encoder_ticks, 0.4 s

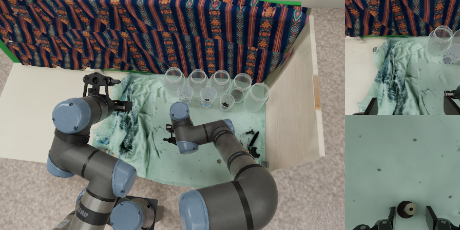R joints 110 -74 123 -138 -90 200, 401 68 21, 0 0 -100, 1 100 0, 43. L joints 72 -127 112 -102 -80 -17, 373 287 423, 48 2 -88, 2 -100 -2, 87. Camera 69 0 1186, 34 10 -93, 12 -99 -6
3302,1202,3443,476,1025,4323,43,2872,606,3323,884,1135,1857,87

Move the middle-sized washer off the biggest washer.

3304,1209,3446,467,1025,4325,44,2872,606,3323,884,1135,1857,87
